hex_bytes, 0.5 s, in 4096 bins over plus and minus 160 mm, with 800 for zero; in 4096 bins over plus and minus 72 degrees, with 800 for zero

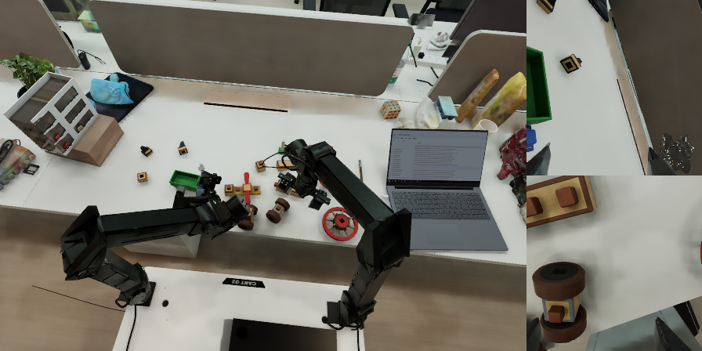R 132 782 392, -1 100 3, 84 3 -54, 72. L -171 729 426, -41 23 88, 32 -87 38, 62. Camera 888, 2 85 52, 100 -2 0

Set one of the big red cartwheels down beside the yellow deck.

960D9F8627E37EF6E92C98008008008008008004FC
